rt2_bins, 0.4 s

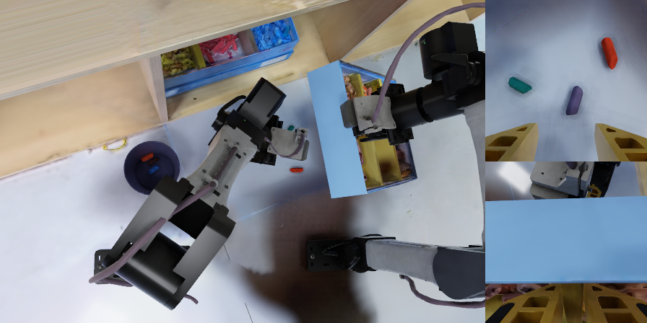R 263 -164 215, -6 39 -92, 99 17 0, 12. L 254 -53 49, -3 -59 -81, -98 19 -11, 40. Camera 129 157 794, 11 -18 -98, -2 -98 18

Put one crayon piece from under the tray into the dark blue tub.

0 128 128 128 129 128 128 255 128 127 128 128 128 128 146
